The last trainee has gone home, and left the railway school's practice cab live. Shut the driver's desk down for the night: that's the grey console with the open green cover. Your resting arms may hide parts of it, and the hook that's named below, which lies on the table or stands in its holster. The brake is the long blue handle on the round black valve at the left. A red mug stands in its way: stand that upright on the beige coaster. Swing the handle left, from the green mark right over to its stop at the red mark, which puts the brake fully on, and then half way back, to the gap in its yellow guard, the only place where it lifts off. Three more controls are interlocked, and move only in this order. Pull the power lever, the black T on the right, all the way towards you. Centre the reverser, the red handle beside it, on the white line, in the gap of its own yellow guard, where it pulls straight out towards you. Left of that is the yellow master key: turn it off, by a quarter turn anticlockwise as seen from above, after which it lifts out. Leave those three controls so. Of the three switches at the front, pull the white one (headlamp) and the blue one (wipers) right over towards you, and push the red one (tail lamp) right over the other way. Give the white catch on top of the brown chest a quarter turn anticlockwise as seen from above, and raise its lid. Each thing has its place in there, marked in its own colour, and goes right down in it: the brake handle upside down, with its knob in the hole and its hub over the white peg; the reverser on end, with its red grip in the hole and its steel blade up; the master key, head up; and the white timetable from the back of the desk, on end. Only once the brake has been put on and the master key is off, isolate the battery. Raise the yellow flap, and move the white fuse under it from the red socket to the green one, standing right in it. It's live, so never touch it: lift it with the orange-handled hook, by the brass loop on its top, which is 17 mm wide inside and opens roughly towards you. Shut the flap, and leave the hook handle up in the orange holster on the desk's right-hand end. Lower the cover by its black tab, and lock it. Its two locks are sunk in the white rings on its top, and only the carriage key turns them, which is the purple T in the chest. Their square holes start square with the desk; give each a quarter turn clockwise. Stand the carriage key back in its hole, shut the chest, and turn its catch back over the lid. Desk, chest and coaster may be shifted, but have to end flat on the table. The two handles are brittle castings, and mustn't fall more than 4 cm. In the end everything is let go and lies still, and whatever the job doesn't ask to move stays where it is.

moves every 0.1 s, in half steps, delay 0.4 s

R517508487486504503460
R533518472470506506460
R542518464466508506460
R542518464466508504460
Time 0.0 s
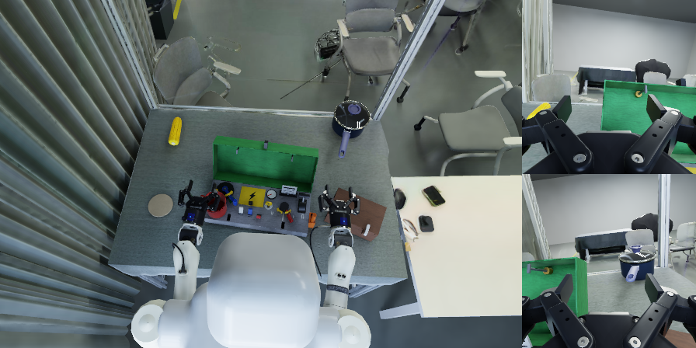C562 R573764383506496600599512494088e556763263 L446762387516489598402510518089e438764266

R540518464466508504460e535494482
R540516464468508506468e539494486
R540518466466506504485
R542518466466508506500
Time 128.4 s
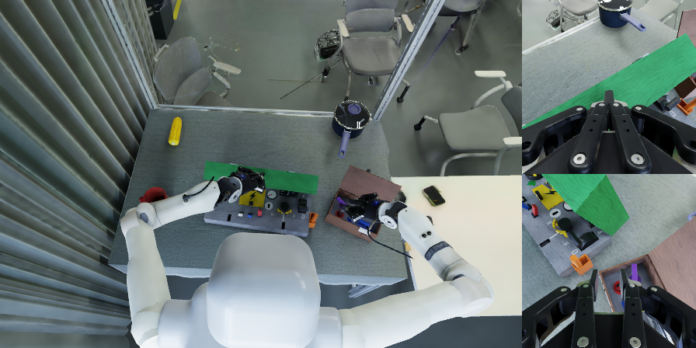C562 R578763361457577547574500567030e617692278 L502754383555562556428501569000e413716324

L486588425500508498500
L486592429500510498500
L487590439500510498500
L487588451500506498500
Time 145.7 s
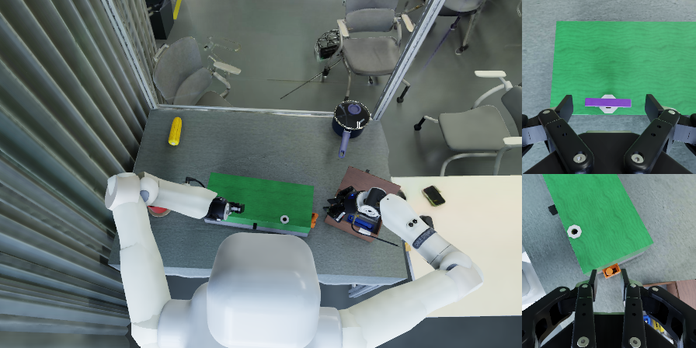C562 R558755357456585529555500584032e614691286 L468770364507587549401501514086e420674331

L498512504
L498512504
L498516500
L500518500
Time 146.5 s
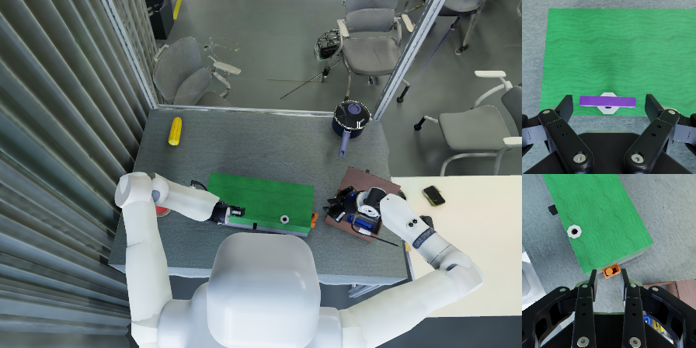C562 R558755357456585529555500584032e614691286 L468778364507587549401501513086e424677333

L498498504500498500460
L500498504502500500460
L500500504502500500460
L500500502500516500490
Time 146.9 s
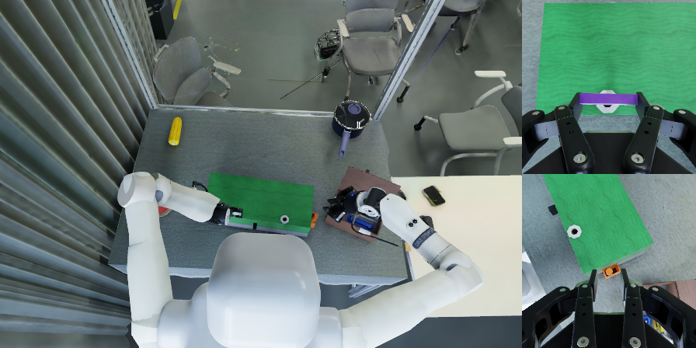C562 R558755357456585529555500584032e614691286 L468780364508587548401501514066e426678333

L500500502500532500490
L500498500500536500490
L500498500500536500490
L500498500500536500490
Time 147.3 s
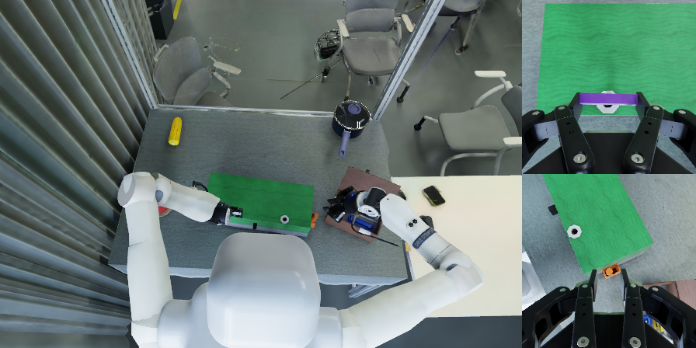C562 R558755357456585529555500584032e614691286 L468780364509587548401501517066e426677333

L498498500500536500490
L498498500500536500490
L498498500500536500490
L500498502502536500490
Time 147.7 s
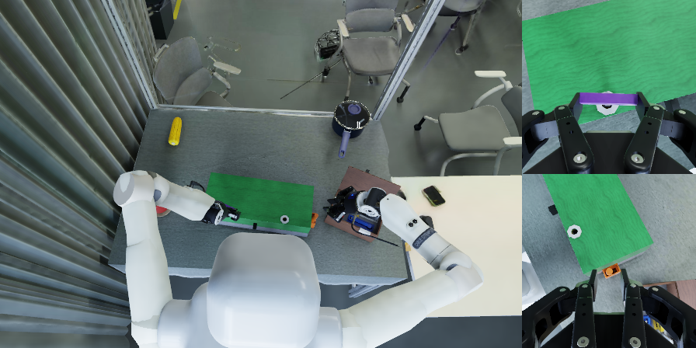C562 R558755357456585529555500584032e614691286 L468780364521587544409501542066e425674332

L500500502502536500490
L500500502500536502490e480506497
L500498502500536502490e474510495
L498500502500534498490
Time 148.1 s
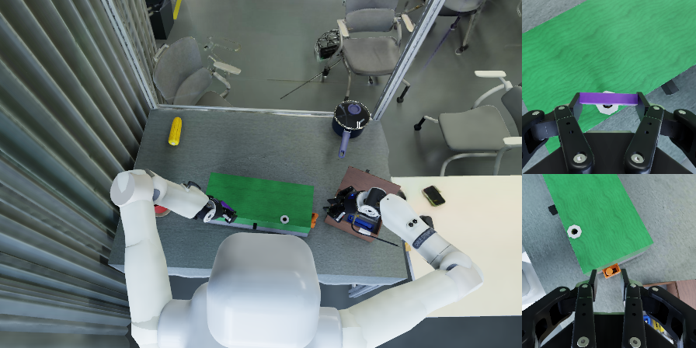C562 R558755357456585529555500584032e614691286 L468780363533587537424501565066e424672331

L498500502500536500490
L498500502500536500490
L500500502500536500490e486514499
L500500502502536500490e482518499
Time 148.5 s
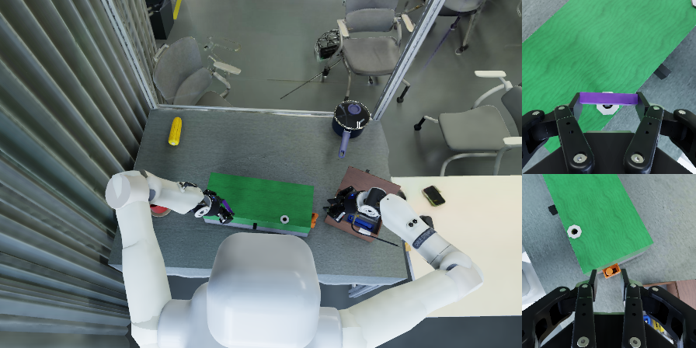C562 R558755357456585529555500584032e614691286 L469780363541587526446501584066e421672331

L498500502502534500490
L498500502500532500490
L500502504500532500490
L500502504500532500490e500518504
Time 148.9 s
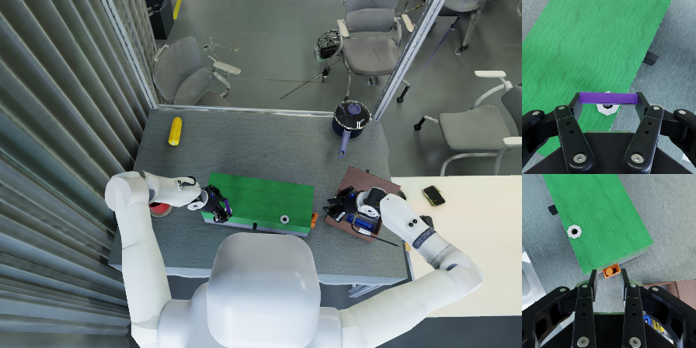C562 R558755357456585529555500584032e614691286 L469780363547587513471501596066e421674331

L500502502502532500490e500518504
L500500504502528500490
L500500504500528500490
L500500504500526500490
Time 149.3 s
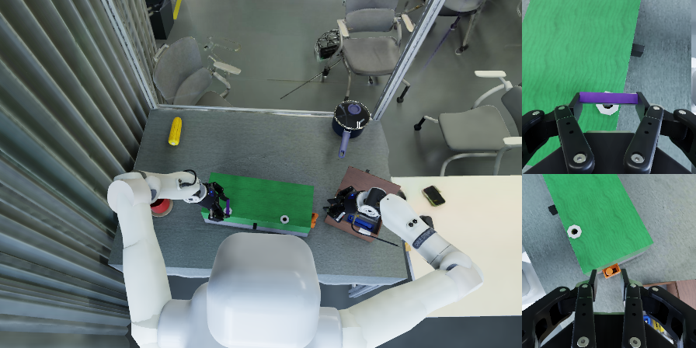C562 R558755357456585529555500584032e614691286 L469779362549587501497501600066e421676332

L500502504502524500490
L500502504502524502490
L502500504502524502490
L504500504502514500490
